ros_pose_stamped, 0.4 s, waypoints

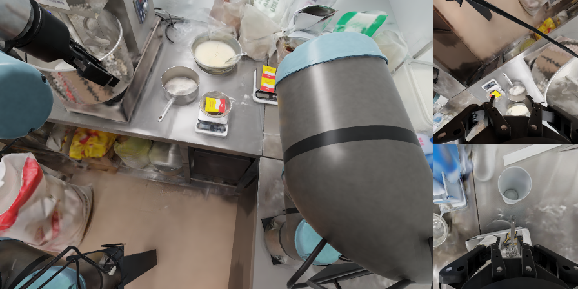R 61 -631 164, 1 1 -100, -90 43 0, 40. L 433 151 371, 25 -36 -90, 82 57 0, 68. Camera 57 -2 740, 40 -16 -90, -18 -98 10
right_pose: {position: {x: 0.0607, y: -0.6315, z: 0.1635}, orientation: {x: -0.535, y: 0.845, z: 0.001, w: 0.004}}
right_gripper: {position: 0.0397}
left_pose: {position: {x: 0.4331, y: 0.1510, z: 0.3710}, orientation: {x: 0.449, y: 0.864, z: -0.106, w: 0.201}}
left_gripper: {position: 0.0683}

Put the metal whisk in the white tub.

right_pose: {position: {x: 0.1412, y: -0.5601, z: 0.2273}, orientation: {x: -0.535, y: 0.845, z: 0.001, w: 0.001}}
left_pose: {position: {x: 0.4332, y: 0.1512, z: 0.3708}, orientation: {x: 0.449, y: 0.864, z: -0.106, w: 0.201}}
